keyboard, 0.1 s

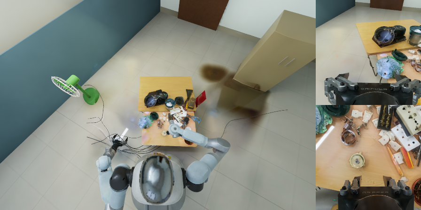R 106 1284 267, -3 99 11, 99 1 16, 51. L -339 1181 230, 23 58 79, 96 -2 -27, 104. Camera 1432, -1 91 41, 100 1 0

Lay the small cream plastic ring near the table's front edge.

R> a8 f8 w3 k2 l1 x1
